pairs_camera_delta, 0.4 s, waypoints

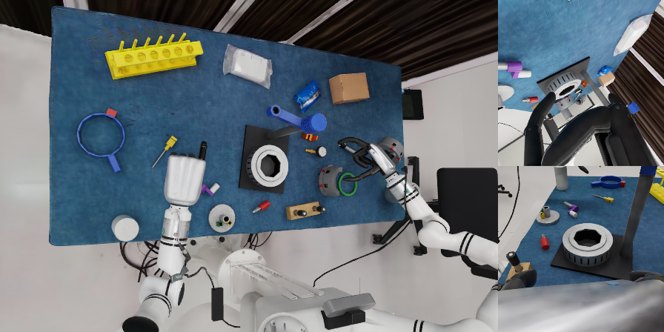R 279 -13 1027, -99 13 3, -13 -99 3, 98, tips -17 73 140, -26 158 146, -26 72 85, -38 80 64, -56 81 57. L -121 -14 850, 42 -31 85, 24 -87 -43, 69, tips 29 84 125, 48 146 139, 41 79 83, 54 82 67, 68 86 54. Camera 967, 42 -6 -91

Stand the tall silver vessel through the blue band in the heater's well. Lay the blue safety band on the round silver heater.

R: position x=+98 y=+35 z=+45 rotation rx=+0.6 ry=+20.0 rz=+1.0 | L: position x=-89 y=+5 z=+2 rotation rx=-5.9 ry=-17.6 rz=-20.7 grip=-1
